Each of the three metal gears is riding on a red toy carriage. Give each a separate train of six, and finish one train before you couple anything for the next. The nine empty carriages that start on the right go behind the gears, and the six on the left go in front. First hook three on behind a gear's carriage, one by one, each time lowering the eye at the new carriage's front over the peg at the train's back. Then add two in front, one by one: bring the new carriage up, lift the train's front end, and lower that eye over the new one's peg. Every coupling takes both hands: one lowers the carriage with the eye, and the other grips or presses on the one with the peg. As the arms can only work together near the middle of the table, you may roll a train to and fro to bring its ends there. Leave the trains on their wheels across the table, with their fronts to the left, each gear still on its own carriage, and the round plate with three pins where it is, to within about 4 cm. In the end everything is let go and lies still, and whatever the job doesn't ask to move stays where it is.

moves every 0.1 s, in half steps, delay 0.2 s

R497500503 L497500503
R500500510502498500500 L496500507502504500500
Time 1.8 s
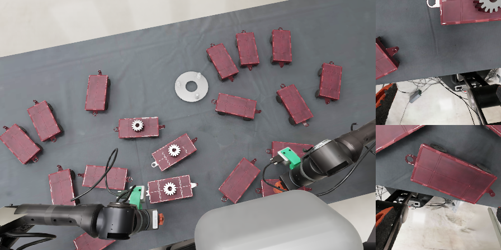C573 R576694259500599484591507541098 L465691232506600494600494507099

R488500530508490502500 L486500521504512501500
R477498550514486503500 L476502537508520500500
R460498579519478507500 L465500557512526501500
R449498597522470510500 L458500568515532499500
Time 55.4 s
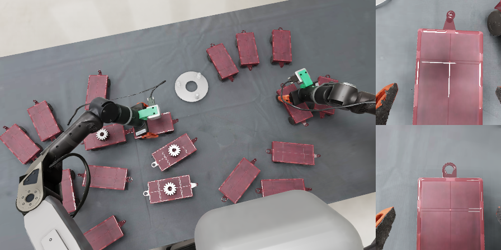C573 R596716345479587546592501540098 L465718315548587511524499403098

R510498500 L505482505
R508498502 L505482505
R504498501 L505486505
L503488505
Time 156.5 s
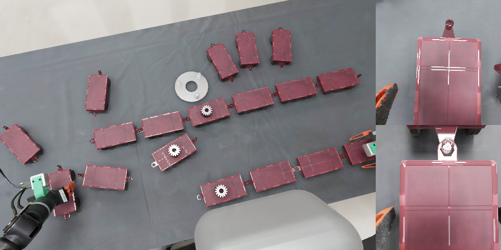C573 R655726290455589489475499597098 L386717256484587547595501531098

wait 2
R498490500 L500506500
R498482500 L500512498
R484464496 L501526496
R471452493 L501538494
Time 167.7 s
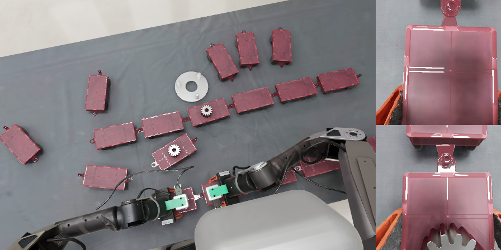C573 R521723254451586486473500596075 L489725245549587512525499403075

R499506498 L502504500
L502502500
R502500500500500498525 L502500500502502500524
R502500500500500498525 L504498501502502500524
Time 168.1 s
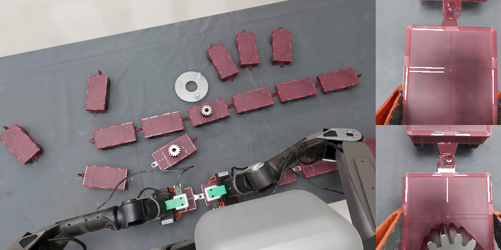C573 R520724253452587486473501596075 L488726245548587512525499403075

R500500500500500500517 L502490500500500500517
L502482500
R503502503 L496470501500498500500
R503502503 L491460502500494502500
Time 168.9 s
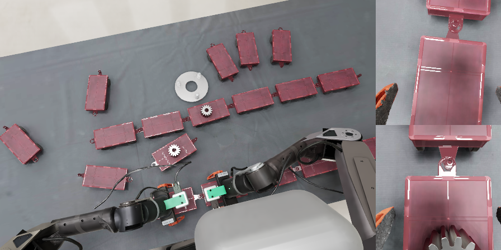C573 R520723253452586486473501596098 L487718246546587516536498407098

R420462480499500514500 L419500521493422513500
R388468470497500520500 L421500522491420512500
R361480462496498526500 L421498522489420510500
R351488453493498527500 L421498526490420508500
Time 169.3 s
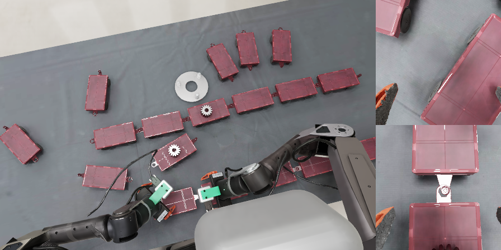C573 R511717251447584486476501597098 L473717250526591531579498439098

R374494452492498523500 L421500526488418505500
R396494454491498518500 L420500525488420505500
R435498470495498511500 L422498524487420503500
R464498481497498505500 L422500524487418501500
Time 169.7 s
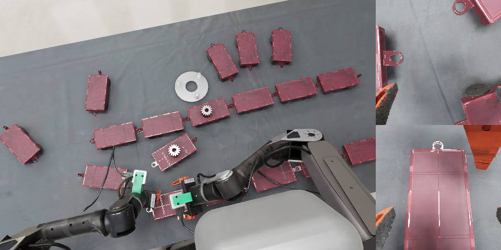C573 R486715246434574484476499597098 L458717255503595532600498496098

R486498488 L421500526488418497500
R495500495 L420500524489418495500
R497500495 L418498523489418493500
R499500496 L416498523489416493500
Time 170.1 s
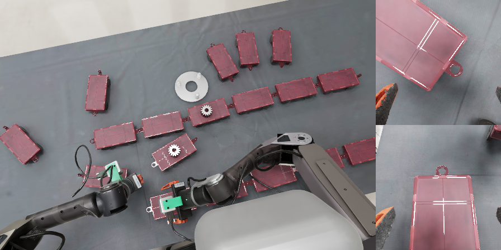C573 R480715243432571483475500597098 L443717260489597519585499553098

R499502496 L418498523492418492500
L421498522494420490500
L434498517496436491500
L445498513499450494500
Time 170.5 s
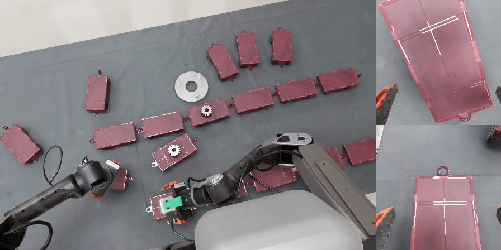C573 R480715243432571482475500597098 L428717264488599505540500592098

L468500506499470496500
L481500502498484500500
L492498500500494500500
L496498499
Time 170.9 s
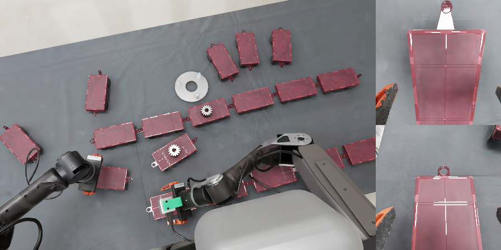C573 R480715243432571482475500597098 L419717266491600501511500599098

hold
L496498499
L496498499
hold
hold
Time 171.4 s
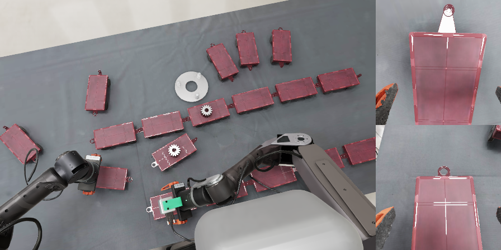C573 R479715243432571482475500597098 L419717267491600501509500600098

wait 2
R500506502 L502506500
R500512502 L504514499
R500526500 L511526497
R502536500 L518538494
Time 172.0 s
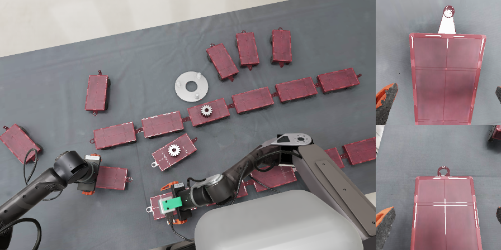C573 R479715243432571482475500597098 L419717267491600501509500600098

R504542501 L520542495
R504542501 L515542498498504500500
R506536501499502498494 L506532499500502500494
R506528501499502498494 L504524499500502500494
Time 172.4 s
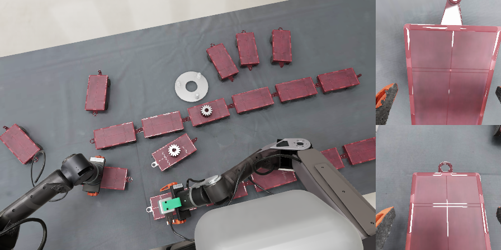C573 R478721242431570482474500597098 L421723266491600501509500600098

R505514503500502498484 L502514500500502500484
R505508503500502498487 L504510499498500500487
R505504503500500500475 L504506501500502500474
R505504503500500500480 L504506499500502500480
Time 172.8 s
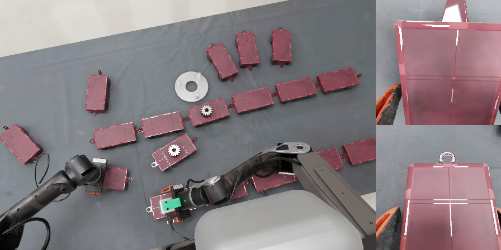C573 R478725242431570482475500597084 L421726266491600501509500600084

R505506503499502498488 L504506499500502500487
R505506503499502498488 L502506499500502500487
R505504503500500498488 L502504499498502500487
R505504505 L504504499
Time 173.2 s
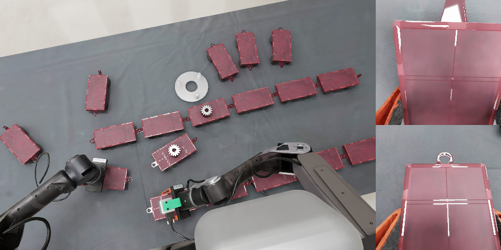C573 R478725242431570482474500597075 L421726266491600501509499600075

R503502503 L503504497
R503502503 L503504497
R503502503 L502504499
R501502502 L502504499
R501502502 L502504499
L503504497
L503504497
L502504499
L503504497
L503496497
L503490497
L504478493500512500490
L504468491500524500490
L502468482502548500490
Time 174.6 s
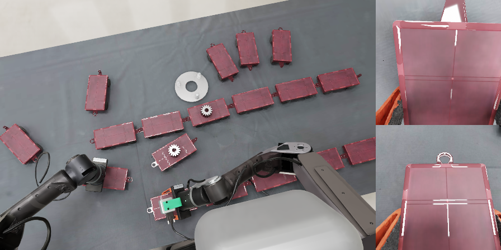C573 R478725242431570482474500597075 L422726266492600501512500599075

L499470477503566503490
L501478471503576503490
L504486466502584500490
L507490465502586500490
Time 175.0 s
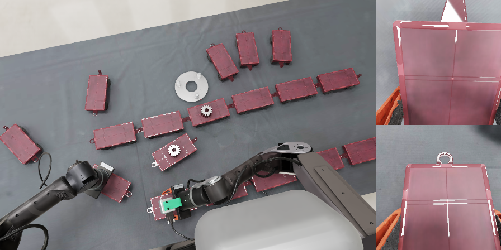C573 R478725242431570482474500597075 L425723261493600503551501586075

L505490462502586500490
L507490465502586500490
L505490464502584500490
L507490465502586500490
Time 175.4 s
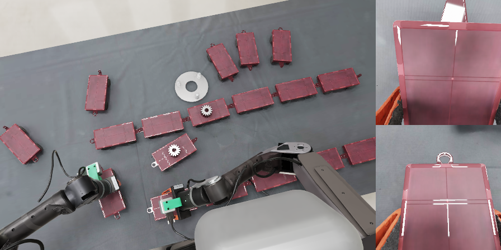C573 R478725242431570482474500597075 L428723254498600507594500535075

L505490464504586501490
L507492463504584501490
L505492462502584500490
L507490463502586500490
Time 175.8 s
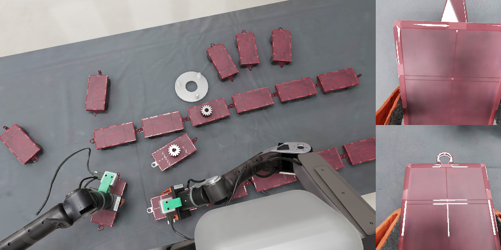C573 R478725242431570482474500597075 L431723247503600507595499469075

L509490463502586500490
L510492461500584500490
L509492465500582500490
R500496502499502504490 L507496471502550500490
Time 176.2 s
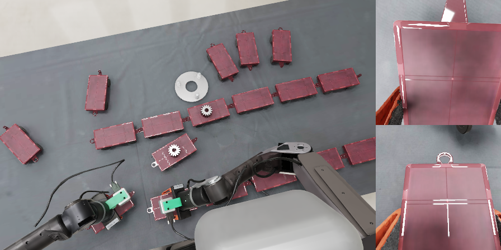C573 R478725242431570482474500597075 L434722239507600505554500416075

R500492500499500506490 L504500476501518502490
R500484498495500511490 L499506485
R499476496494500517490 L497508495
R498470493495500521490 L500506502
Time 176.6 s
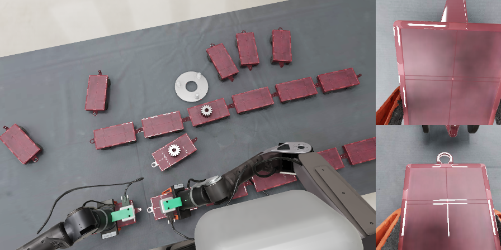C573 R479725243430569482475500597075 L436724233509600502525499403075

R497466489495498521490 L504504507
R496466484493498519490 L512500509
R494468484494496517490 L518496511
R492474482497496512490 L520494511
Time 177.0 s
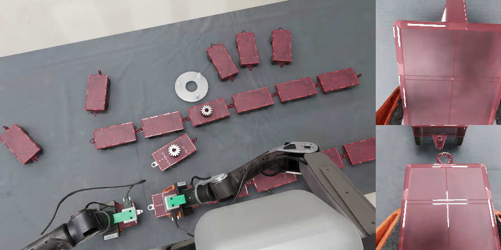C573 R479723244425563482477500597075 L437726232509600502525499403075

R492480482499496506490 L522494512
R490482481497496503490 L516494510
R490482481497496503490 L511492507
R488480481499496506490 L503492505
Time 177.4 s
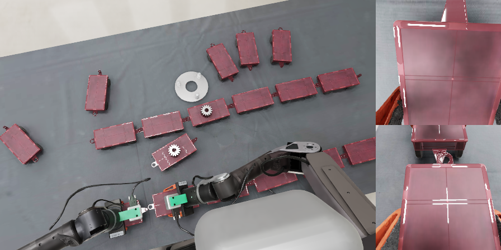C573 R480722245423561482477500597075 L441726234509600502525500403075

R486476480498496508490 L499492504
R486476480496496509490 L495494505
R486476480496494509490 L495494505
R488478481496494507490 L495494505
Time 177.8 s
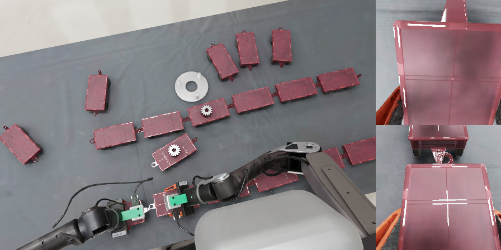C573 R480723245425563483477500597075 L443726234509600502525499403075

R489480485499496506490 L495494505
R493484488499498506490 L495494503
R494490490 L498496501
R497494495 L499496504
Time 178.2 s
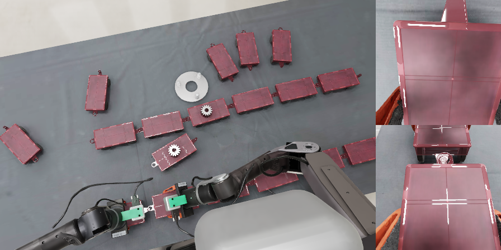C573 R479721243424562481476500597075 L443726234509600502524499403075

R499496496 L499498504
R499498498
hold
hold
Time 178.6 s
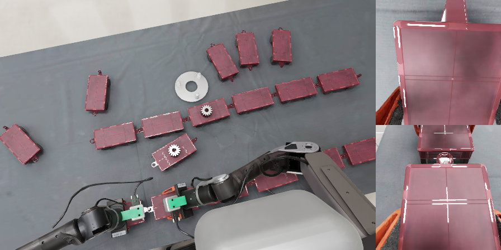C573 R479720243423561480475500597075 L443726234508600502525500403075

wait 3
L500500498
L503500497
R500502500 L503500495
R500504500500500498490 L506500493
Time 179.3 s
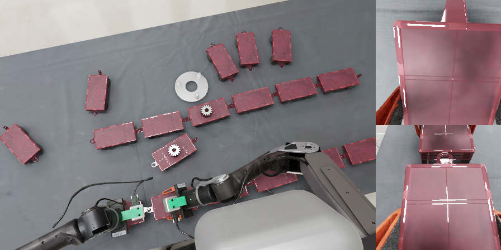C573 R479720242423560480475501597075 L443725234508600502525500403075

R500506500501500494490 L503502495
R500508500502500492490 L503502495
R500508502504500493490 L503502497
R500506502503500495490 L503502497
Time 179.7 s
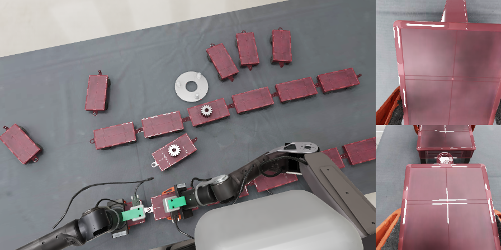C573 R479721242424562481476501597075 L443725234508600503525501403075

R499506504502500492490 L501502496
R499510504503500488490
R499506504504500491490
R501504504
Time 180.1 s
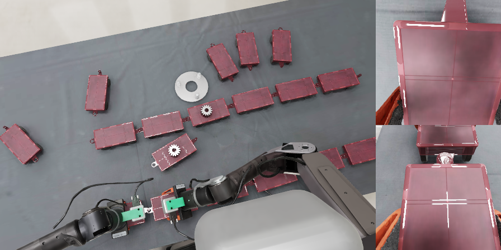C573 R479722242426565481475501597075 L443725233507600502525500403075

R503504505
R503504505
R502504507
R503504505
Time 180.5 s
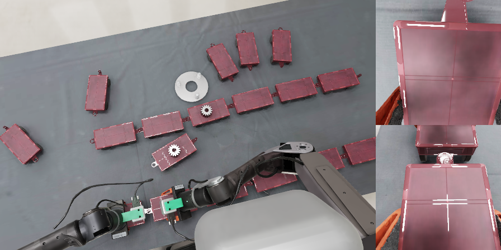C573 R478722242428566481475500597075 L443726233507600502525500403075

R503504505
R503504505
R503504505
R503504503
R503504503
R501504502
R501504502
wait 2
R500496500499500504490
R500490500498500510490
R500488498496498509490
R500488498496498507490 L497500497
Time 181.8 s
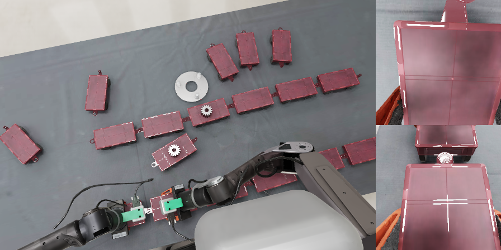C573 R478722242428567482475500597075 L443725233508600502525500403075

R497484495498498510490 L497500497
R496482493498498510490 L499500498
R496486493498498508490 L501502496
R496488493
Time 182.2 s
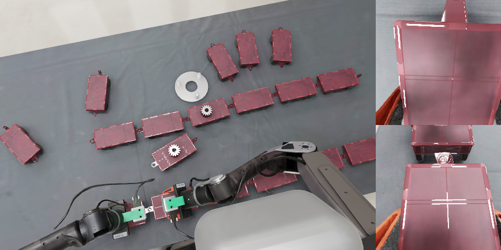C573 R479722243426565481476501597075 L444725233509600502525500403075

R496488491499498504490
R496490493
R496492493
R497494495
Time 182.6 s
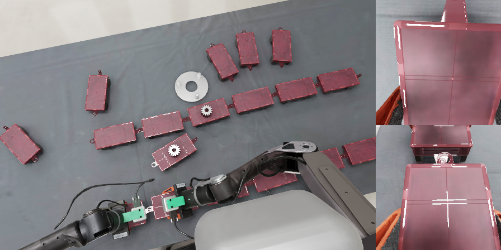C573 R479722243426564481476500597075 L444725233508600502525500403075

R499496498
hold
hold
hold
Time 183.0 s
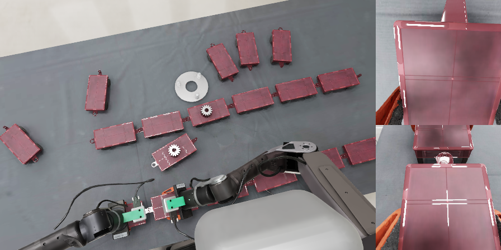C573 R479721242425563481475501597075 L444725233508600502525500403075

L498500500
R500502500 L496500501
L496500501
R500504500 L496500501
R500506500 L496500501
R500508502501500496490 L496500501
R501512502502500492490 L496500501
R500512502503500488490 L496500501
R496504499502500492490
R496502501
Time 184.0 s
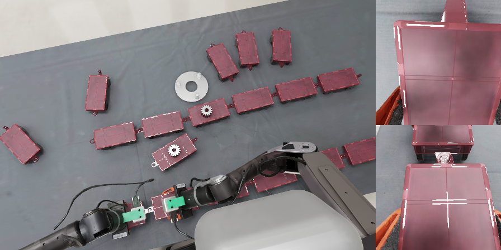C573 R479722243427565481475501597075 L444725233508600502525500403075

hold
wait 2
R500506502502500492490 L502502500
R502510500503500488490 L504504501
R498510500504500493490 L503506503
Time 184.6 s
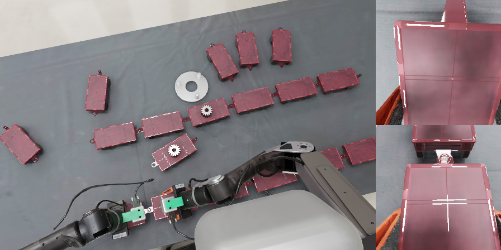C573 R479723242429568481475501597075 L443725233508600502525500403075

R498510500 L502508500
R500508498 L504508501
R500506498500500498490 L504504501
R500504498500500498525 L503502503500500498525
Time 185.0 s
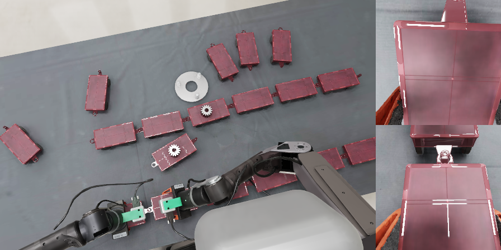C573 R479724242431571482475500597075 L443726233508600502525500403075

R500500498500500498525 L503500503500500498525
R500492498500500498517 L501490502500502500517
R502484500 L504480501
R503470505 L507462506
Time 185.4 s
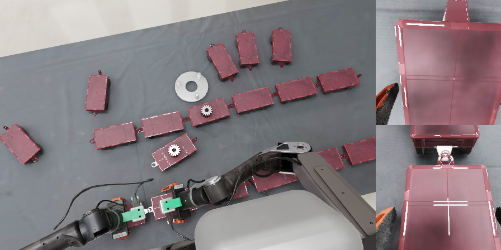C573 R479724242432571482475500597097 L443726233508600502525500403097

R508462510500504500500 L506450510500498498500
R525462539502512500500 L521444532504494493500
R542470562502518500500 L535442550504492491500
R569488604502530499500 L560452581506490485500
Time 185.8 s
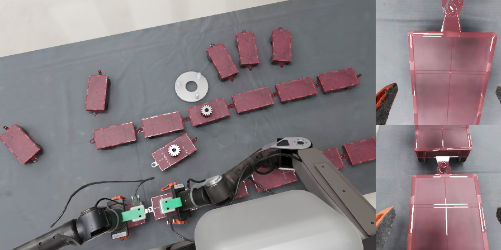C573 R479718242431570483477501597098 L445719234510599502526499403098

R586502626502538499500 L580462602509488480500
R599510640503542497500 L589480615510488478500
R603510641503544497500 L593490616510488478500
R605508641502544499500 L597498617510488478500
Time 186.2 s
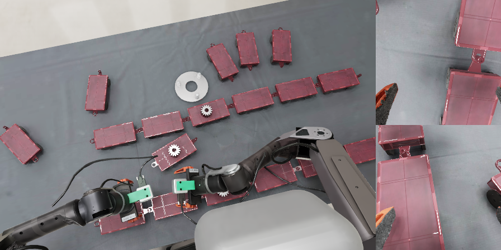C573 R490714259428570496496502600098 L456711250520598507535500406098

R606508639502544499500 L597498617512488476500
R608508640503546497500 L593504614512488478500
R608506640503544497500 L588508610511486480500
R606506639504544499500 L575514587510490484500
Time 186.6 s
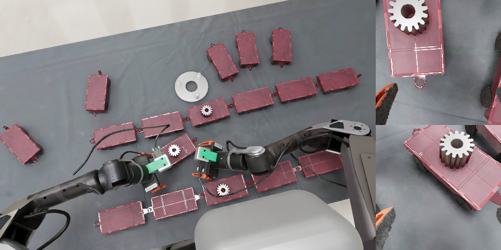C573 R505714281429569514521502598098 L471710270533593515544499410098

R608504640504546499500 L564518567509494488500
R609504636502544499500 L540520537504496493500
R607502636502544499500 L522514518
R607502636503544497500 L513508505
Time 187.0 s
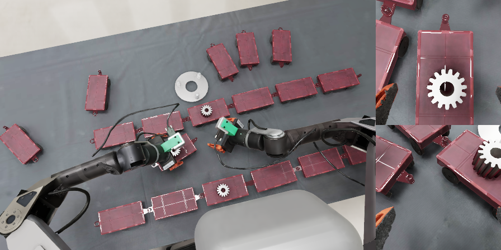C573 R525715309436568536551502586098 L485713289541588526552501415098

R605500633505542497500 L508504502
R604498631504542499500 L506500501
R604500629502544499500 L504500501
R602500628502544499500 L506500501
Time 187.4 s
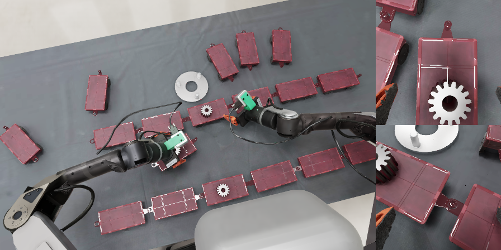C573 R543715334450568553573501568098 L487714291541587526552500415098

R598498627502542500500 L504500501
R598498627502542500500
R596496627504542499500
R589496623504540499500
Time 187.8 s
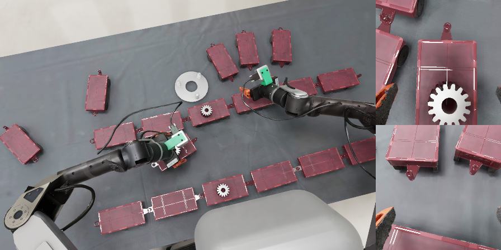C573 R562716359468567567590500543098 L487714291542587526552500415098

R582496619502540500500
R578496618501540502500
R574496617504538501500
R557498596502530500500
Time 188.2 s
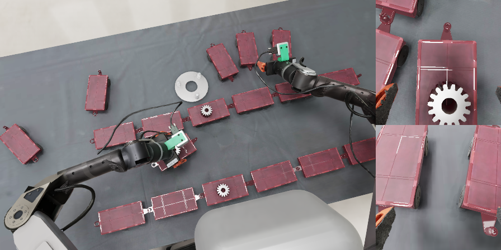C573 R580716381487566574598499519098 L487714291542587526552500415098

R540500574502524500500
R514500545501514502500
R501502523
R494502507
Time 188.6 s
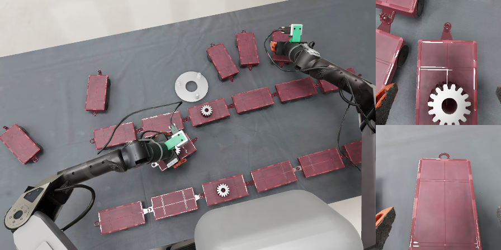C573 R596715401505564576600499494098 L487714291542587526552500415098

hold
hold
R504502501
hold
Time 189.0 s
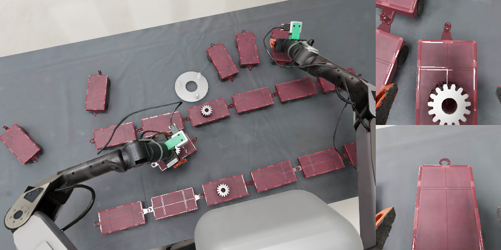C573 R595715403505564576600500494098 L487714291542587526552500415098

hold
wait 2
R500508500 L500502500
R502514500 L500504500
R501526502500502500500 L498516500
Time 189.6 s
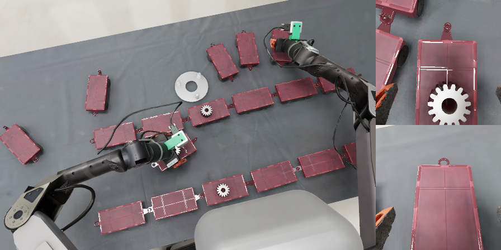C573 R595715403505565576600500493098 L487714291542587526552500415098

R503538505 L499526498500500498500
R500546502 L499536498
R494546499 L496540499
R493538496498500500494 L496538499
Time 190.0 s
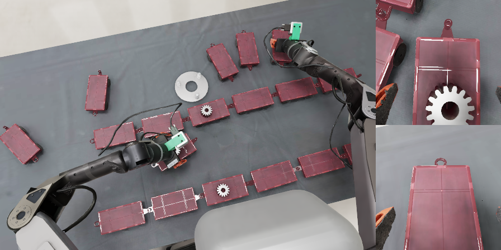C573 R597718405506564577600501492098 L487718291542587526553500415098

R493532494498500500494 L500536498
R495520495498500500484 L500528500500500500494
R499512496498500500487 L500520500500500500494
R499506498498500500475 L500508500500500500484
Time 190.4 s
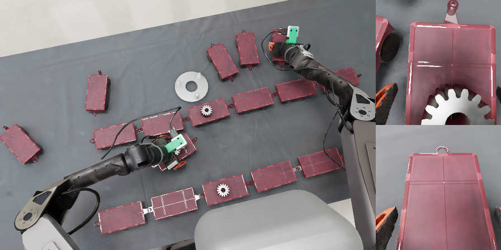C573 R596724405506564577600500492090 L487726291542587526553499416097

R500506498498500500480 L500502500500500500487
R500504498500500500488 L500500502500500500474
R500504498500500500488 L500500502502500500480
R503504497500500500488 L500500502502500500487
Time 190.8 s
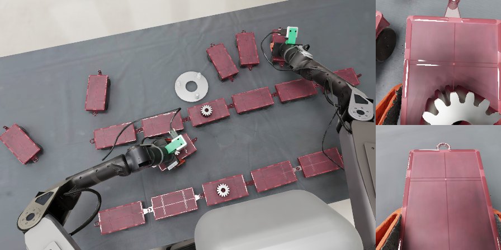C573 R596724405506565576600500492075 L487727291543587526554499416078

R503504497 L500500502502502500487
R501504496 L500500502500500500487
R500504498
R500504498
